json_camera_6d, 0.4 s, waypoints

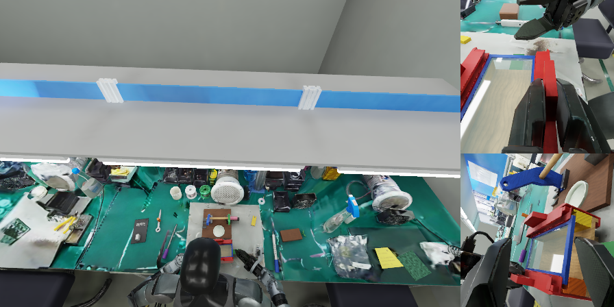R 39 477 903, -73 -46 51, 32 43 84, 49. L -62 512 888, 97 12 23, 6 76 -65, 8. Camera 1090, 2 -64 -76
{"right": {"position": [0.039, 0.477, 0.903], "rotation": [0.607, -0.776, 0.171, 0.315, 0.433, 0.844], "gripper": 0.049}, "left": {"position": [-0.062, 0.512, 0.888], "rotation": [0.249, -0.640, -0.727, 0.062, 0.760, -0.648], "gripper": 0.008}}

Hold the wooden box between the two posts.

{"right": {"position": [0.033, 0.496, 0.897], "rotation": [0.841, -0.412, 0.352, -0.010, 0.637, 0.771], "gripper": 0.050}, "left": {"position": [-0.061, 0.493, 0.865], "rotation": [0.252, -0.641, -0.725, 0.057, 0.758, -0.650], "gripper": 0.000}}
